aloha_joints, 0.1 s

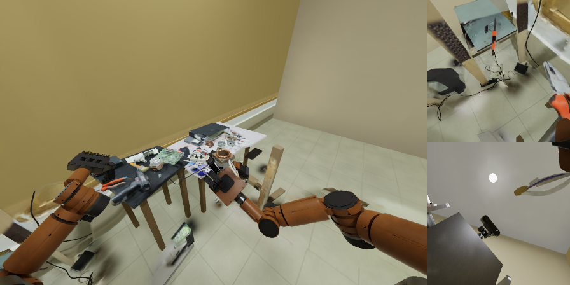R joints 147 -83 -14 54 -78 -67 124, 512 -45 302, -36 0 93, -15 -99 -6, 60, tips -91 -69 153, -124 -146 147, -86 -150 149, -37 -90 42, -19 -109 35. L joints 72 90 -90 -99 55 60 -26, 637 622 86, -14 21 -97, 56 82 10, 89, tips -94 65 156, -131 158 153, -107 179 150, -37 90 43, -19 109 35. Torso joints 417. Base. Camera 91 -1 657, 85 0 -53, 0 -100 0
[1.264, 1.579, -1.563, -1.728, 0.961, 1.055, -0.461, 0.59, -0.094, 0.065, 0.156, -0.131, 0.158, 0.153, -0.107, 0.179, 0.150, -0.037, 0.090, 0.043, -0.019, 0.109, 0.035, 2.561, -1.454, -0.243, 0.940, -1.358, -1.177, 2.173, 0.40, -0.091, -0.069, 0.153, -0.124, -0.146, 0.147, -0.086, -0.150, 0.149, -0.037, -0.090, 0.042, -0.019, -0.109, 0.035, 0.417, 0.000, 0.000, 0.000]

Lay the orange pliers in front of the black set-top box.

[1.283, 1.591, -1.573, -1.702, 0.991, 1.018, -0.499, 0.55, -0.094, 0.066, 0.155, -0.127, 0.154, 0.153, -0.103, 0.175, 0.151, -0.037, 0.090, 0.043, -0.018, 0.109, 0.035, 2.561, -1.454, -0.243, 0.940, -1.358, -1.177, 2.173, 0.39, -0.091, -0.068, 0.153, -0.123, -0.146, 0.147, -0.087, -0.151, 0.149, -0.038, -0.091, 0.042, -0.019, -0.109, 0.035, 0.417, 0.000, 0.000, 0.000]
